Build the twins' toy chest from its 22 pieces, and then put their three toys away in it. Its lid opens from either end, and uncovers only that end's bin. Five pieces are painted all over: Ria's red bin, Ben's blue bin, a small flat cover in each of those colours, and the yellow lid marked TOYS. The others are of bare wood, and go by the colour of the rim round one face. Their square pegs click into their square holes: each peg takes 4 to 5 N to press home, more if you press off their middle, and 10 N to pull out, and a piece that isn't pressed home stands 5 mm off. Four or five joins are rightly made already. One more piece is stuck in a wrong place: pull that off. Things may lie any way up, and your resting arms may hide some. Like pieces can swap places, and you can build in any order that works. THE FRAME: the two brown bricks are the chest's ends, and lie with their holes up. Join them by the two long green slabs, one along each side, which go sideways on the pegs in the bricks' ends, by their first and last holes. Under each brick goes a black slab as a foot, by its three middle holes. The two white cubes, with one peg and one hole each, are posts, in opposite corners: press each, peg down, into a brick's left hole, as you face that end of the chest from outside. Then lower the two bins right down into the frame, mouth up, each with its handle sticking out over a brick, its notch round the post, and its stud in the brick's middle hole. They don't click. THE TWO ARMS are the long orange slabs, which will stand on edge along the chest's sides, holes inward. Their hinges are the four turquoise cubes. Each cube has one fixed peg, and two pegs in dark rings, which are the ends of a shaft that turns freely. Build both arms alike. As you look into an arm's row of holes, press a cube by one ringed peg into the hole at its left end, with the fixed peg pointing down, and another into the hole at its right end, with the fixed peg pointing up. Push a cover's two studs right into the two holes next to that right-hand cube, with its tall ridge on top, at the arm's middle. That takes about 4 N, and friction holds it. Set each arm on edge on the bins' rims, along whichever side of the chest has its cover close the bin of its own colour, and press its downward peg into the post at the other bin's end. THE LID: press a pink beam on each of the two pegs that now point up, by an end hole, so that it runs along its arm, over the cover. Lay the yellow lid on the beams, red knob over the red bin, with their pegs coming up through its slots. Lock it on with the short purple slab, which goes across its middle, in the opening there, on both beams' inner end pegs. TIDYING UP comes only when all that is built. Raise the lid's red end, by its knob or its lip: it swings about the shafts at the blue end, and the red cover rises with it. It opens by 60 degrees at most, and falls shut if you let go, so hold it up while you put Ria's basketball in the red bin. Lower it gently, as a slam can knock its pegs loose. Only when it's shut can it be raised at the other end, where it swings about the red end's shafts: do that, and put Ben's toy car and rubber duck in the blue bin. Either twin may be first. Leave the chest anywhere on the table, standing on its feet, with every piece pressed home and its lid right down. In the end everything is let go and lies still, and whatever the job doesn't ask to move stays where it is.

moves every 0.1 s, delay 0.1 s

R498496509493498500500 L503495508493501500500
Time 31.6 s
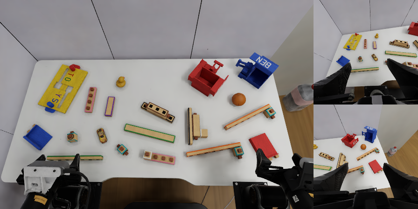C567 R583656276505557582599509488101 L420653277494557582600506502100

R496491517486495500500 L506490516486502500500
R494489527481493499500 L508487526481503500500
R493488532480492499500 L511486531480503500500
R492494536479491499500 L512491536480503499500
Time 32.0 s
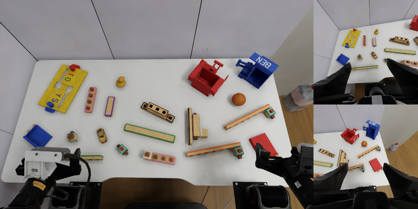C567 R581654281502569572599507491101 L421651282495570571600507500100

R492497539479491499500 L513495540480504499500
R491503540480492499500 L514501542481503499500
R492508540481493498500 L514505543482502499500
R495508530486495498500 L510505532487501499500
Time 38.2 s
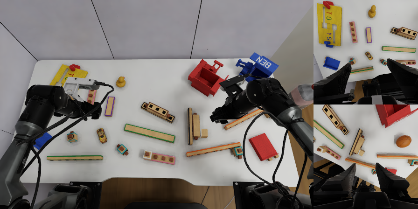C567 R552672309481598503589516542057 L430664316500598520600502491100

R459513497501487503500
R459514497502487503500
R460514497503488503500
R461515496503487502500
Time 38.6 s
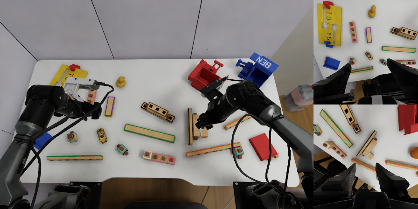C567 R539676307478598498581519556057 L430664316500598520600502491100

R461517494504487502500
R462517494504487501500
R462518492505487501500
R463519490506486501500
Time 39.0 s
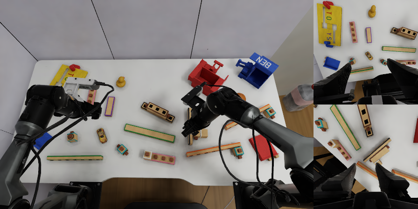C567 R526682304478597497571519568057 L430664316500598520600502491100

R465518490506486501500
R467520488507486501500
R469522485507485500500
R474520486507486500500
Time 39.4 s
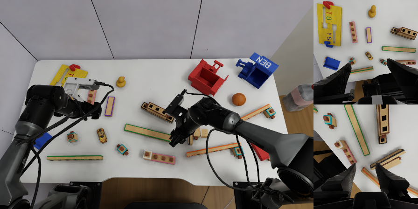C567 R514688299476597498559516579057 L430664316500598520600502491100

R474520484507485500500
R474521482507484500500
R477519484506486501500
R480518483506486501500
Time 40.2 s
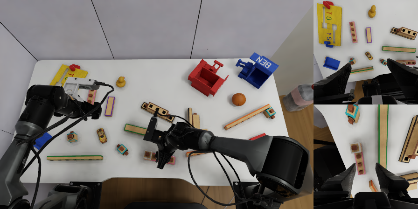C567 R499699288475597500532508594057 L430664316500598520600502491100

R493509492503493500500
R494508493503494501500
R496507494503494501500
R496506495503495501500
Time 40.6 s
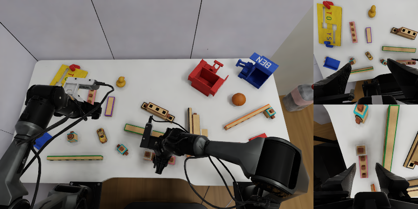C567 R496701285475597501525506597057 L430664316500598520600502491100

R497506495503495500500
R497507495503495500500
R498506496503496500500
R499504499502497501500
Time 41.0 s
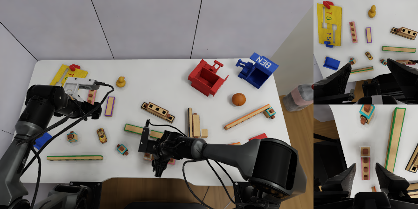C567 R495703283475597501520504598057 L430664316500598520600502491100

R500503500
R501502501
R502502501
R502503501
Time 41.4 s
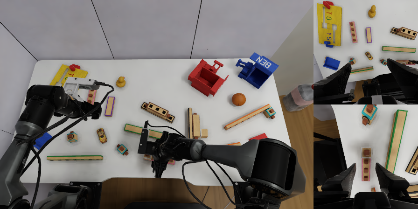C567 R494703283474597502518503598057 L430664316500598520600502491100

R502503501
R502502501
R502502501
R502502501
R502502501
R502502501
R501501501
hold
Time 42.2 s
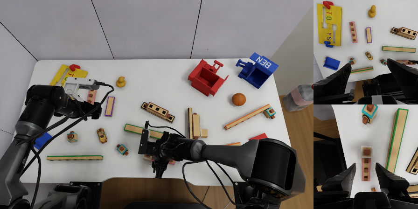C567 R495703282474597502518503598057 L430664316500598520600502491100

hold
hold
R500508502
R499516503
R497522503
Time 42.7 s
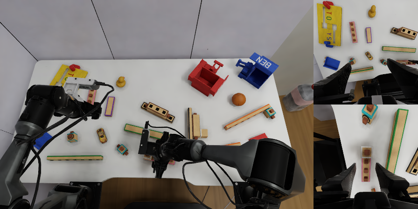C567 R494705283474596502517503598057 L430664316500598520600502491100

R495524502
R495520502
R495515501
R497509501
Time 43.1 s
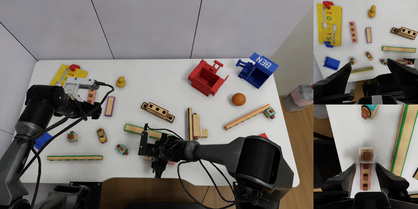C567 R493712283474597502517502599057 L430664316500598520600502491100

R497506501
R498503501
R498501501
R499500501500501501460
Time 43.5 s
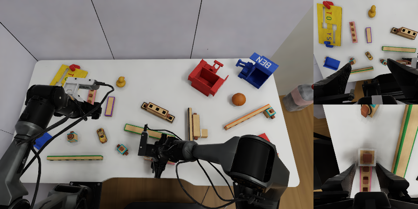C567 R493714283474597502517502599057 L430664316500598520600502491100

R499500501500501500460
R499500500500501500460
R499500500500501500471
R499500501500501500471
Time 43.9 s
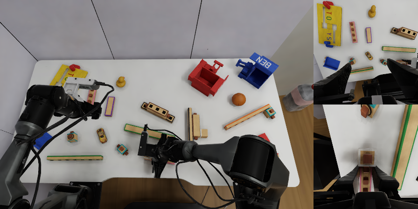C567 R493714283474597502517502599031 L430664316500598520600502491100

R499500501500501500471
R499485503501501502490
R497470504502500503490
R498472504502500503490
R495470511506498507490
R490469519510496512490
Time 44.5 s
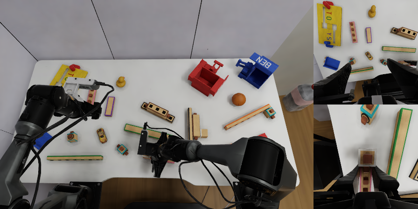C567 R492708284471596504516501599031 L430664316500598520600502491100

R488465524515494516490 L513497499499498495460
R487463527517493518490 L525493497499496490460
R489464524517494517490 L536488497500494486469
R490465522516495515490 L540484496500492484488
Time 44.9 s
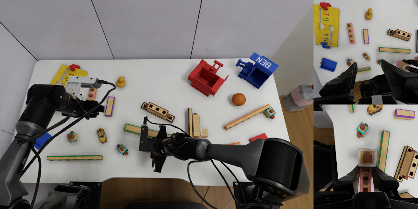C567 R488699291456589514511490599031 L435662317505598521600496492061

R492469517514496513490 L536484496500493486500
R493466518515496513490 L539476496501493483500
R494462520518495514490 L544468495502493481500
R496456521520495516490 L549459494502493479500
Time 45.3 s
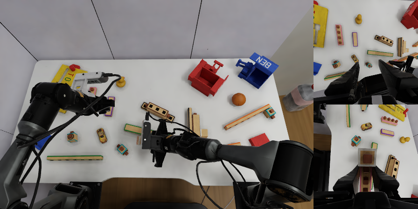C567 R486691297443579524509477597031 L448657317520595524598480498054

R497452520521495516490 L550454492502494478500
R499450518522496516490 L546451488501495478500
R500449517522496516490 L543450485501496478500
R503449515523497515490 L540448480500498478500
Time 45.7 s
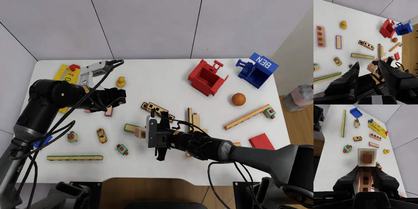C567 R485678303430562535508457590031 L464643317540587530591458503054

R505448514522498515490 L538448477500499478500
R507447511523498514490 L534452471497501477500
R509446509523499515490 L531456467495502477500
R512446507523499514490 L528467465491502479500
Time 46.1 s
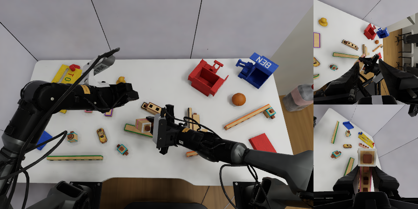C567 R486664308421541545513440579031 L477627311559574531577437504054

R514446505524500514490 L525475464489503480500
R509460503517500510490 L516485474491502487500
R511461500517500510490 L513493476489502488500
R514459499518500510490 L512499475487502488500
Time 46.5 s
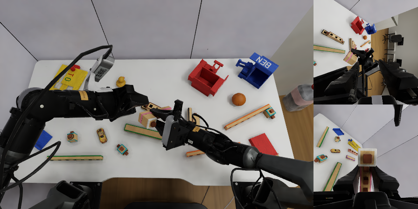C567 R490650310417521551521426564031 L485619303574563524563423508054

R512465499515500509490 L509501479489502491500
R511465498515501509490 L508501484489500491500
R511467497514501508490 L507502488490499491500
R513468497514501508490 L507503489490498491500
